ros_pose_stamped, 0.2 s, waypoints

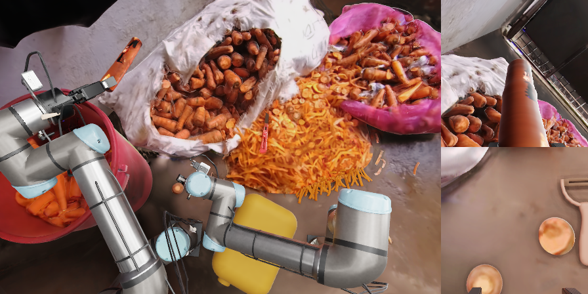R 228 287 141, 6 19 -98, -38 -90 -20, 64. L 434 481 621, 71 -60 -37, -21 -68 70, 42. Camera 128 146 1226, 25 3 -97, 10 -99 -1
right_pose: {position: {x: 0.2282, y: 0.2867, z: 0.1407}, orientation: {x: -0.975, y: 0.196, z: -0.008, w: 0.100}}
right_gripper: {position: 0.0636}
left_pose: {position: {x: 0.4342, y: 0.4811, z: 0.6209}, orientation: {x: 0.826, y: 0.065, z: 0.400, w: 0.392}}
left_gripper: {position: 0.0417}

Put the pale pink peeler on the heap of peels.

right_pose: {position: {x: 0.1929, y: 0.2244, z: 0.0837}, orientation: {x: -0.985, y: 0.172, z: 0.000, w: 0.001}}
right_gripper: {position: 0.0632}
left_pose: {position: {x: 0.4342, y: 0.4812, z: 0.6207}, orientation: {x: 0.826, y: 0.065, z: 0.400, w: 0.391}}
left_gripper: {position: 0.0021}
